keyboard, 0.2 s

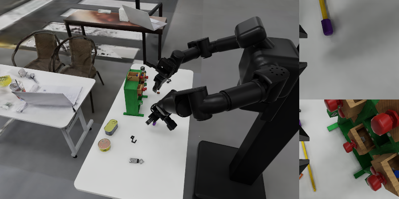R 48 838 983, -27 96 8, 59 10 80, 29. L 3 975 824, -39 88 28, -62 -3 -79, 38. Camera 1042, 0 69 73, 100 0 0

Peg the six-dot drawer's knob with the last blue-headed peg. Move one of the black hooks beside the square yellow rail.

R> d17 f23 s7 k2 e4 l3 L> a18 r1 s13 i1 q2 j1
